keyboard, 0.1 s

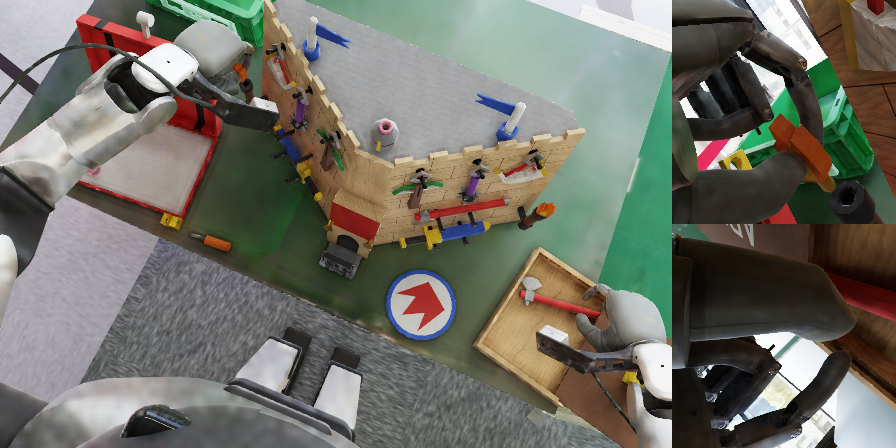R 446 925 71, 4 100 -1, 26 0 97, 27, tips 97 95 121, 80 151 119, 44 105 59, 26 112 67, 5 111 69. L -162 787 461, -4 97 24, -62 16 -77, 10, tips 46 -114 133, 37 -143 127, 12 -108 69, -7 -113 76, -29 -111 74. Camera 974, 0 97 24, 100 0 0

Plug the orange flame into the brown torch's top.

R> r1 x2 L> a1 x10
